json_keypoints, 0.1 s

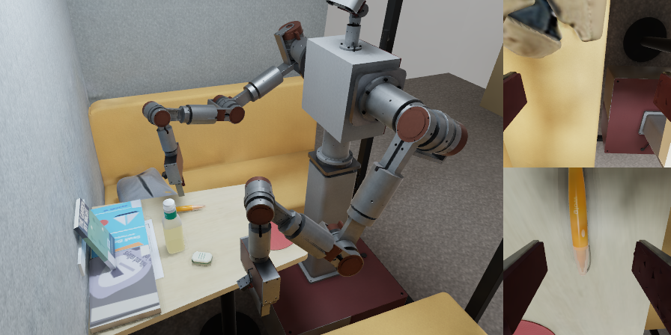R 571 -128 101, -11 5 -99, -22 -97 -2, 56. L 473 435 117, 1 1 -100, 4 -100 -1, 84. Camera 698 1011 958, -28 -78 -56, -94 34 0
{"right": {"points": [584.7, -134.3, 219.8, 579.6, -91.4, 101.6, 562.9, -165.1, 99.8]}, "left": {"points": [471.7, 434.0, 236.9, 474.7, 382.6, 116.7, 471.0, 486.6, 117.2]}}

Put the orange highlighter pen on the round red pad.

{"right": {"points": [580.8, -126.2, 190.0, 574.7, -84.3, 71.8, 559.5, -156.5, 70.1]}, "left": {"points": [471.9, 433.9, 236.9, 474.7, 382.6, 116.7, 471.0, 486.6, 117.2]}}
